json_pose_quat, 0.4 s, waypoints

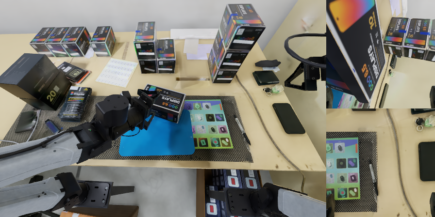R 274 -353 303, 46 0 -89, 2 -100 1, 98. L 296 55 149, 73 -56 -40, 32 -24 92, 98. Camera 35 -4 563, 51 5 -86, 4 -100 -3
{"right": {"position": [0.274, -0.353, 0.303], "rotation": [0.001, 0.972, 0.009, 0.235], "gripper": 0.098}, "left": {"position": [0.296, 0.055, 0.149], "rotation": [0.491, 0.749, 0.373, 0.241], "gripper": 0.098}}

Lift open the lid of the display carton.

{"left": {"position": [0.323, 0.038, 0.115], "rotation": [0.480, 0.760, 0.370, 0.234]}}
